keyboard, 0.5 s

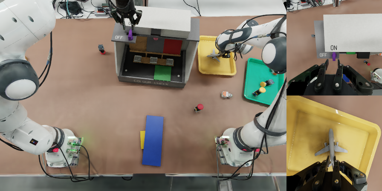R 563 1017 700, -3 99 13, -19 -13 97, 15. L -77 602 571, 0 100 -1, 99 0 -12, 34. Camera 1042, -1 94 35, 100 1 0

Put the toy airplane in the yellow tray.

R> x15
